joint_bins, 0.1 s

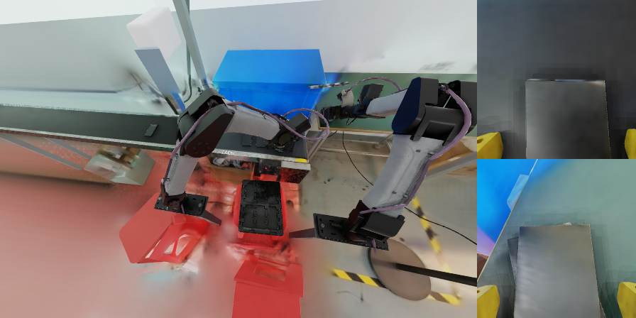R joints -11 136 89 3 -23 -19, 587 -355 5, 72 25 -64, 32 -95 -1, 71. L joints -56 128 90 -27 -24 -38, 340 -74 14, 55 -10 -83, -21 -98 -3, 73. Camera -81 11 546, 49 16 -86, 17 -98 -8

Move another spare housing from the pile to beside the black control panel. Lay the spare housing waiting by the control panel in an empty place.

128 128 128 128 128 128 186 128 128 128 128 128 128 187
